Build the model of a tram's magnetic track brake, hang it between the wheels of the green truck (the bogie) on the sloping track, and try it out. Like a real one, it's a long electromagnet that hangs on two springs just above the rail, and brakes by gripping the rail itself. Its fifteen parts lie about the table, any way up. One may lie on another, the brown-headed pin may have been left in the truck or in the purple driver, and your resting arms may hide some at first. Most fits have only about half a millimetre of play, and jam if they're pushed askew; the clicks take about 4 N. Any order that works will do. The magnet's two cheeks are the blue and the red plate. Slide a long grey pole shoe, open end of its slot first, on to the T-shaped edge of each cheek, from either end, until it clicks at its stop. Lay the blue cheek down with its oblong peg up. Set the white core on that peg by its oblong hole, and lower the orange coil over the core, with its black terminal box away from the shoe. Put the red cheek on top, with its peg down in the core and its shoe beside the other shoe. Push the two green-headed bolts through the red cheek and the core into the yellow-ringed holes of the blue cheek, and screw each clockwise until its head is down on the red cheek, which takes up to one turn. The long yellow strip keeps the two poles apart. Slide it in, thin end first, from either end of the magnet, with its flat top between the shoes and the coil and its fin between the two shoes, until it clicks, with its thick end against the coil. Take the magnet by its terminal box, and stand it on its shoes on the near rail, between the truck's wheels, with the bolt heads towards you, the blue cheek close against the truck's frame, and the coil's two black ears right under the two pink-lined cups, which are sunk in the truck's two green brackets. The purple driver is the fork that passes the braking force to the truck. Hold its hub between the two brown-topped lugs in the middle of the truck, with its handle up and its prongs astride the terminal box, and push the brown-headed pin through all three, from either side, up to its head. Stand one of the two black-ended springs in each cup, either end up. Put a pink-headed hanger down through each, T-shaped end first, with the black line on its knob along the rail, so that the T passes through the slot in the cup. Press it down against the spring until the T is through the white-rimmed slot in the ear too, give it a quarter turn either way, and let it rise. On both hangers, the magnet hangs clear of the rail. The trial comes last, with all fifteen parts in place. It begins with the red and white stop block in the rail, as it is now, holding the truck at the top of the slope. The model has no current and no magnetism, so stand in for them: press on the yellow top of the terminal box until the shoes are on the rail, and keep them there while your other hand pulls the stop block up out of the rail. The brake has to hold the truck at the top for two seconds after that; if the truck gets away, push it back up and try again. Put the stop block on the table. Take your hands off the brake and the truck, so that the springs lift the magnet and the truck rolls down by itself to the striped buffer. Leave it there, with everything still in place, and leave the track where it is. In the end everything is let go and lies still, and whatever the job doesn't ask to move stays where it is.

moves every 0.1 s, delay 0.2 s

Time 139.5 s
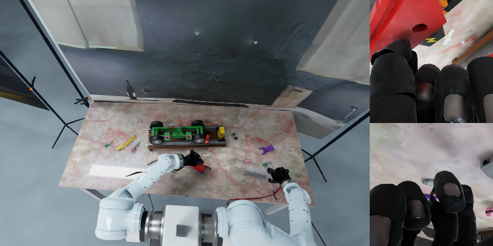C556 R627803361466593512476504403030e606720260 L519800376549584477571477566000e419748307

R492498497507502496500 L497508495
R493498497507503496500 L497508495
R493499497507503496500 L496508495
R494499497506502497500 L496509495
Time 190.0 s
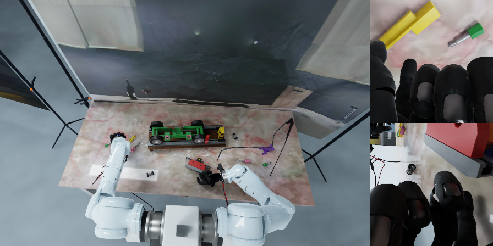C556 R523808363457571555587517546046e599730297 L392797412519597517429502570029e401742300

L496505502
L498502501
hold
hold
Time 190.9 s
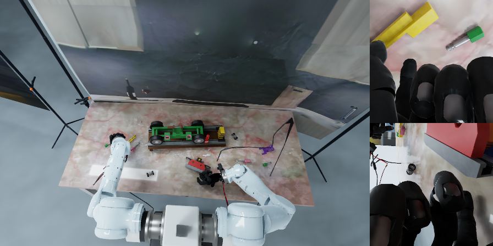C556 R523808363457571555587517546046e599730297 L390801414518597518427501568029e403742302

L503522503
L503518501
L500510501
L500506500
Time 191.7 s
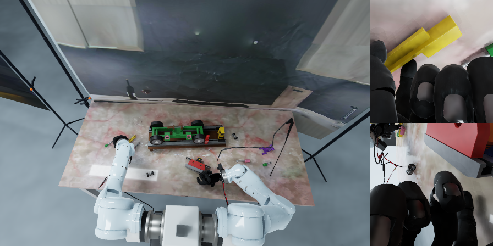C556 R523808363457571555587517546046e599730297 L392811415517597519425500567029e408744305

L500500500500500500492
L500500500500500500492
L500500500500500500492
L500496500
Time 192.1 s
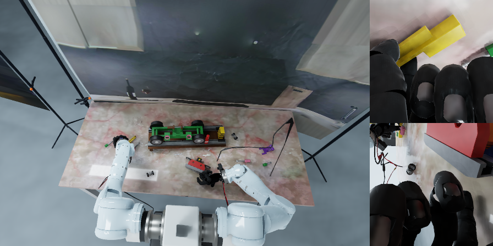C556 R523808363457571555587517546046e599730297 L392811416517597519425500567011e408744305

L500492500
L499483500
L498476500
L497477501
L498483501
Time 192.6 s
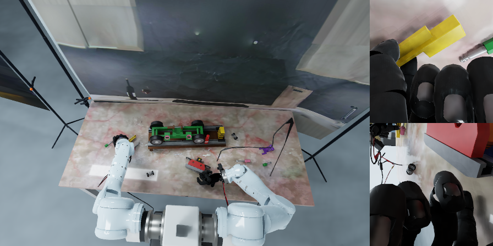C556 R523808363457571555587517546046e599730297 L392806415518597519425501567011e407744305

L498492500
L498497500
L498499499
L498499499
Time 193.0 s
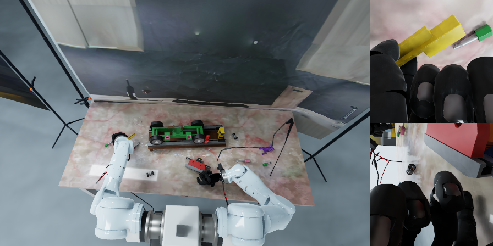C556 R523808363457571555587517546046e599730297 L392801416518597519426500567011e405743304

L498499499
L498499500
L498499500
L498499500
L498499500
L498499500
L498499500
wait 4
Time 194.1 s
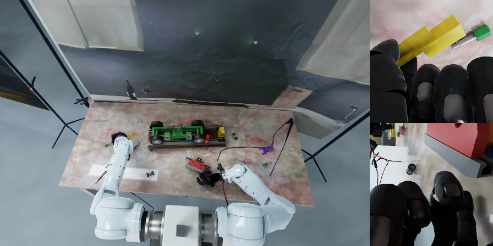C556 R523808363457571555587517546046e599729297 L392801416517597519425500567011e405743304

R508494497 L507493498500502499492
R515488494 L515486496500505498492
R517472495499503500484 L527476494500508496492
R512459496497506501484 L534470492500510495492
R503461499494515504494 L539463492502512495492
R496470500490522506500 L541461491502513496492
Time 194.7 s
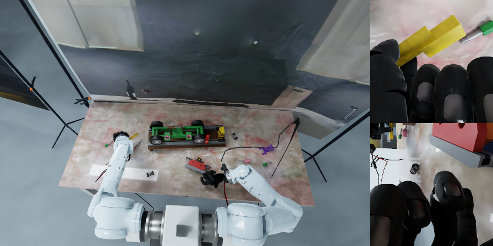C556 R528801360459573555589518542035e605724293 L400794413523596517431504572011e402742301

R492478498488524507500 L542461490501513496492
R492480500488525506500 L542461490501513495492
R492481500488525506500 L541460491501512495492
R491479500488525507500 L541460491501512495492
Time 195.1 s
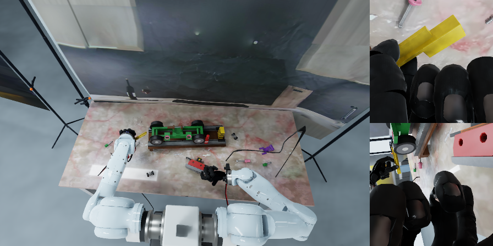C556 R527789362472578556595529507031e611716286 L416778409533594513445508583011e399741298

R491479499488524507500 L542459492502513495492
R491480500489524506500 L542459491502513495492
R490480501488525506500 L545464491500509491492
R490479500488525507500 L548469490498507486492
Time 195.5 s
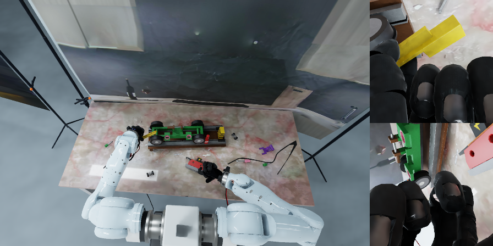C556 R525782363485586549587536465031e613712281 L433763404542591506461511591011e399740300

R489478501489524507500 L549484490493500480492
R489478502489525507500 L546496491490493476492
R489477502489525507500 L545504491488492473492
R489477502489525508500 L542508490487491473492e523513494
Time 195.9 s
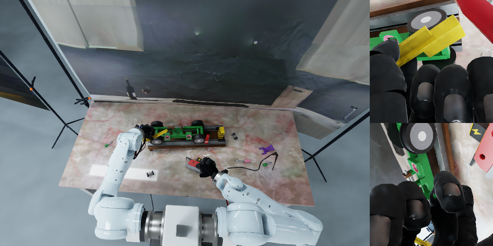C556 R522775364494593537562532429031e612715279 L452753399562579499469526591011e404742304

R490479503488524510500 L540510490487490474492e523512490
R490482504487522513500 L540510490487491475492
R492489505488518518500e480524495 L541510490487491474492
R493495505489515521500e486516489 L541509490487490474492
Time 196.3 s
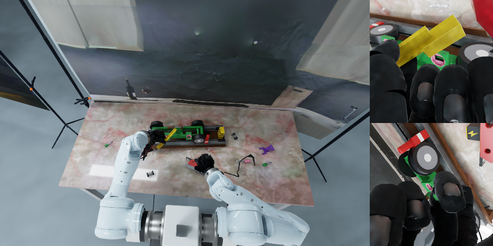C556 R519768365493598521528522406031e605726279 L469755395587549496473554579011e415748301

R498501505488514522500 L541510489487490474492
R498502505488513524500 L541510489487490473492
R500503506489513524500 L535509491488491477492
R500504505489513523500 L530508492490493481492
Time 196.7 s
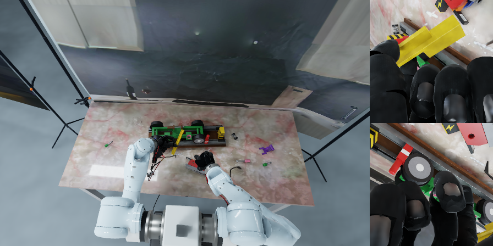C556 R515767366464593507502509400031e598733276 L486758390599514504487576564011e431753293

R499505505488513523500 L521506494493495487492
R499505505488513523500 L515505495495496491492
R500505505488513523500 L508502498497498495492
R500505504488513523500 L504501499
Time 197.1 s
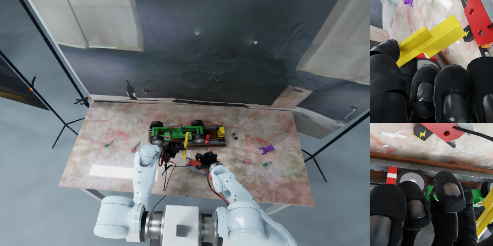C556 R513768368434575502485489402031e593737268 L497761387599491513501585553011e444754286

R500505504488513524500
R499506504488512524500
R499507504488512523500
R499506504488513523500
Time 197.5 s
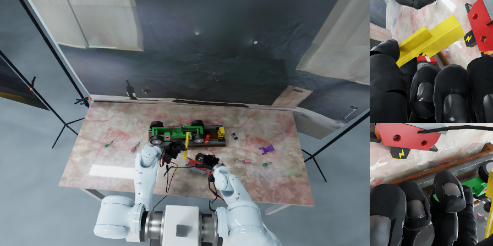C556 R511770369411546505476465409031e583742261 L498761387598489514502586551011e446754285

R499506503488513523500
R499506503488512523500
R498506503487512524500
R498506504487513524500
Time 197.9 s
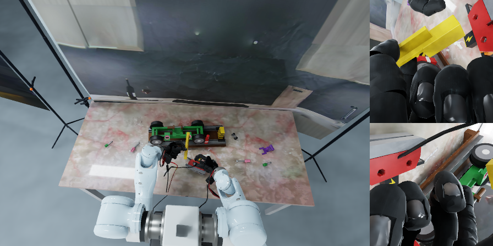C556 R510771370402514516479442421031e571746254 L498761387598489514503586551011e446754285

R498507503488513523500
R499507503488512523500
R499506502489510520500
R499506502491509517500
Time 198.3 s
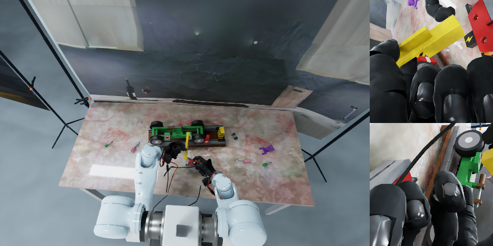C556 R508773372407483534491424436031e557747250 L498761387598489514503586551011e446754285

R499504501493506512500
R500504500495504508500
R501501500498502504500
Le505499499
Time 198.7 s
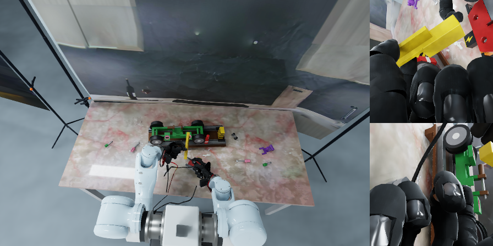C556 R507775372417467546503416445031e548747249 L498761387598489514503586551011e446754285

Le505499499
hold
hold
hold
